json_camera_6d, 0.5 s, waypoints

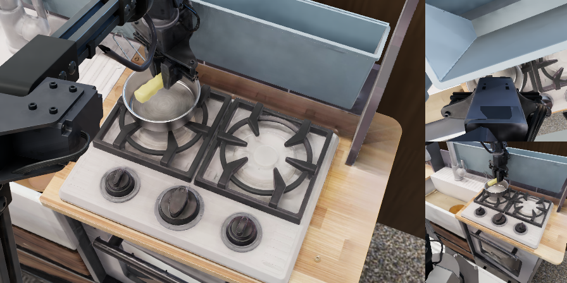R -55 -83 667, 1 54 84, 73 57 -37, 13. Camera 595, 0 -54 -84
{"arm": {"position": [-0.055, -0.083, 0.667], "rotation": [0.683, -0.618, 0.388, 0.730, 0.574, -0.370], "gripper": 0.013}}

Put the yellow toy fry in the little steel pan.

{"arm": {"position": [-0.061, -0.078, 0.684], "rotation": [0.679, -0.615, 0.401, 0.734, 0.566, -0.374], "gripper": 0.000}}
